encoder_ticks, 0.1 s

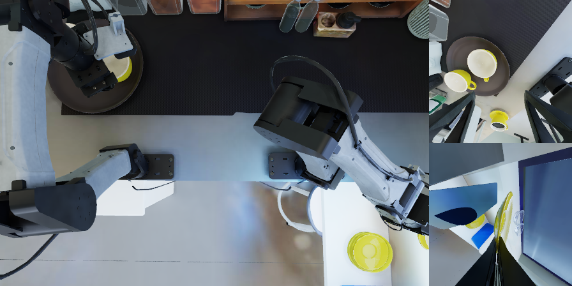R joints -123 50 20 -13 -6 -98, -128 -466 373, -29 -67 -68, -24 -64 73, 4. L joints 6 72 72 -84 -3 67, 208 261 474, 10 6 -99, -87 -49 -12, 80. Camera -4 -5 997, 10 3 -99, 0 -100 -3
653,2615,2274,1895,1974,931,4,2119,2870,2866,1097,2014,2808,80

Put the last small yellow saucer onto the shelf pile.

573,2719,2290,2001,1918,906,0,2119,2870,2866,1097,2014,2808,80
